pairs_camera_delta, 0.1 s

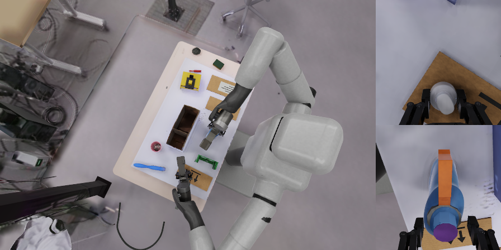R 149 31 1075, 0 20 98, -84 -54 11, 55. L -27 277 1187, -4 -16 99, 99 -12 2, 33. Camera 1240, 0 -19 -98

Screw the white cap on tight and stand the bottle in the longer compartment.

R: position x=+0 y=-3 z=-15 grip=+17 | L: position x=+0 y=+0 z=+0 grip=-33
